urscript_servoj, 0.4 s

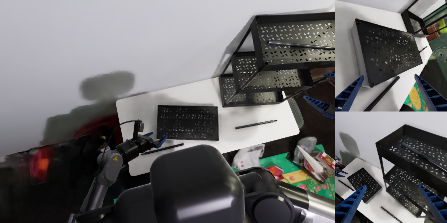R joints 63 -70 -89 -89 39 -84 34, 242 -504 549, 71 41 -58, 51 -86 1, 101. L joints 2 32 -28 -107 -108 -43 -77, 272 19 112, 30 -78 -55, -42 -63 65, 100. Camera 132 5 1160, 23 -6 -97, -24 -97 0
servoj([1.0974, -1.2269, -1.5450, -1.5601, 0.6824, -1.4591, 0.5853]) # right
rq_move(0) # right
servoj([0.0432, 0.5535, -0.4835, -1.8621, -1.8789, -0.7559, -1.3368]) # left
rq_move(2) # left

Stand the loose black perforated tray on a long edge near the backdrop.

servoj([1.0804, -1.1822, -1.4316, -1.5944, 0.7253, -1.3797, 0.5995]) # right
servoj([0.0432, 0.5529, -0.4834, -1.8617, -1.8789, -0.7559, -1.3383]) # left
rq_move(0) # left
